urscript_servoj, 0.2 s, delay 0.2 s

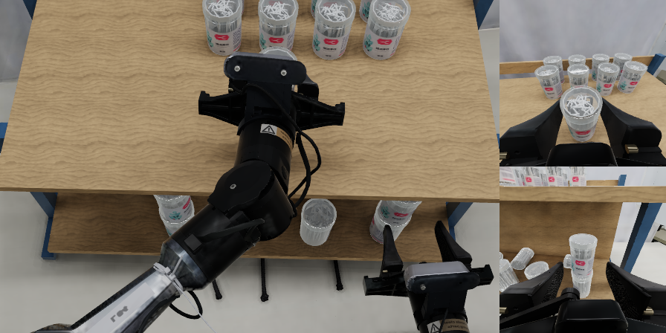R joints 40 78 -9 46 -59 -19, 298 -219 190, 98 4 -19, 4 -100 0, 65. L joints -50 112 -109 57 47 -65, 447 -33 366, 92 -14 -36, -15 -99 1, 50. Camera 5 20 989, 45 -2 -89, -5 -100 0
servoj([0.7055, 1.3549, -0.1569, 0.8051, -1.0298, -0.3322]) # right
rq_move(89) # right
servoj([-0.8662, 1.9473, -1.9050, 0.9878, 0.8133, -1.1360]) # left
rq_move(126) # left

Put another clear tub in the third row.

servoj([0.7055, 1.3582, -0.1620, 0.7949, -1.0365, -0.3370]) # right
rq_move(87) # right
servoj([-0.8679, 1.9444, -1.9056, 1.0172, 0.8179, -1.1468]) # left
rq_move(230) # left
